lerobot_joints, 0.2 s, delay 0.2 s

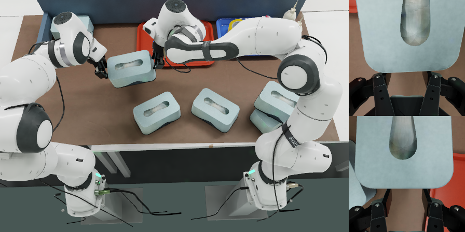R joints -16 26 67 -106 -20 129 -38, 452 80 178, 4 27 -96, 99 12 7, 50. L joints -15 -20 0 -144 -16 128 83, 430 299 147, 3 -21 -98, -99 -12 0, 56. Camera -292 11 1175, 43 -1 -90, -2 -100 0
{"right_j1.pos": -16.0, "right_j2.pos": 26.0, "right_j3.pos": 67.1, "right_j4.pos": -105.7, "right_j5.pos": -20.3, "right_j6.pos": 129.4, "right_j7.pos": -38.4, "right_grip.pos": 57, "left_j1.pos": -15.0, "left_j2.pos": -20.2, "left_j3.pos": 0.4, "left_j4.pos": -143.8, "left_j5.pos": -15.8, "left_j6.pos": 128.2, "left_j7.pos": 82.6, "left_grip.pos": 64}

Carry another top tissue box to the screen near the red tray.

{"right_j1.pos": -4.3, "right_j2.pos": 33.5, "right_j3.pos": 60.8, "right_j4.pos": -99.4, "right_j5.pos": -22.8, "right_j6.pos": 131.8, "right_j7.pos": -31.3, "right_grip.pos": 57, "left_j1.pos": -16.5, "left_j2.pos": -16.9, "left_j3.pos": 3.1, "left_j4.pos": -141.8, "left_j5.pos": -19.1, "left_j6.pos": 127.6, "left_j7.pos": 91.2, "left_grip.pos": 64}
